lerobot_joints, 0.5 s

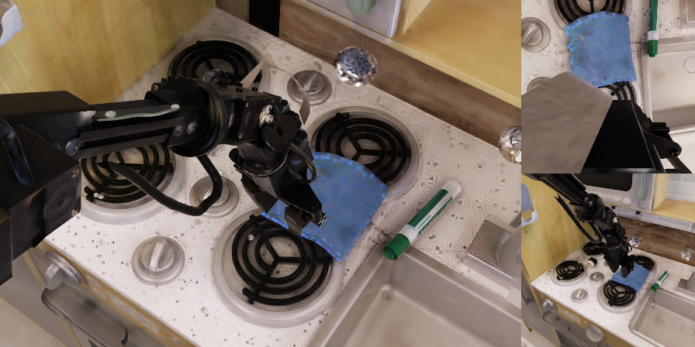R joints -3 17 24 -11 37 14, 338 -37 99, 21 -13 -97, -17 -98 9, 27. Camera 31 -206 659, 48 30 -82, 53 -85 0
{"j1.pos": -2.7, "j2.pos": 16.8, "j3.pos": 24.2, "j4.pos": -10.9, "j5.pos": 36.8, "j6.pos": 14.2, "grip.pos": 54}

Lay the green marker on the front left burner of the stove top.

{"j1.pos": -13.5, "j2.pos": 28.6, "j3.pos": 8.5, "j4.pos": -0.5, "j5.pos": 38.2, "j6.pos": -4.5, "grip.pos": 53}
